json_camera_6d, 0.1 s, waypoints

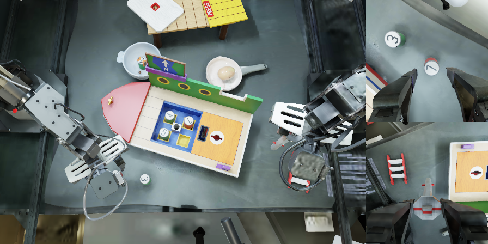R 246 29 629, 0 31 95, -94 -31 10, 38. L -187 136 743, 19 55 81, -84 52 -17, 42. Camera 825, 1 -30 -95
{"right": {"position": [0.246, 0.029, 0.629], "rotation": [-0.329, 0.898, -0.294, -0.944, -0.314, 0.098], "gripper": 0.038}, "left": {"position": [-0.187, 0.136, 0.743], "rotation": [0.517, 0.647, -0.560, -0.835, 0.524, -0.166], "gripper": 0.042}}

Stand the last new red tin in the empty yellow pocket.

{"right": {"position": [0.246, 0.029, 0.629], "rotation": [-0.329, 0.896, -0.297, -0.944, -0.315, 0.096], "gripper": 0.027}, "left": {"position": [-0.187, 0.141, 0.761], "rotation": [0.511, 0.647, -0.566, -0.839, 0.518, -0.165], "gripper": 0.042}}
